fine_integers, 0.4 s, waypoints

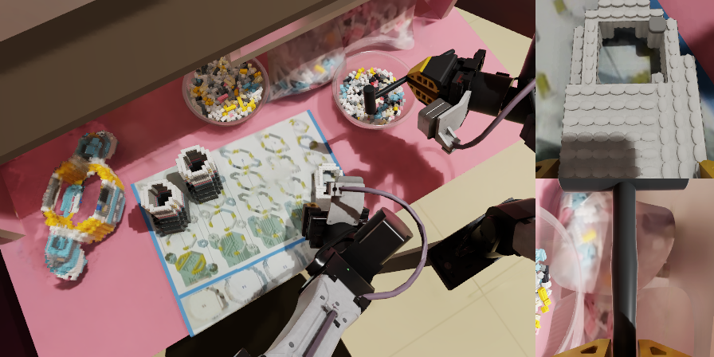R 291 -286 182, 81 44 -39, 39 10 92, 10. L 193 -91 27, 60 -32 -73, -52 -85 -5, 55. Camera 123 84 728, 25 -14 -96, -50 -87 0
29094,-28551,18187,12515,18818,13226,977,19258,-9076,2726,26833,-7837,10705,5483

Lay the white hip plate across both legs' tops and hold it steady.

29088,-28543,18202,12512,18821,13229,0,19987,-10650,12483,25572,-7729,11117,3530
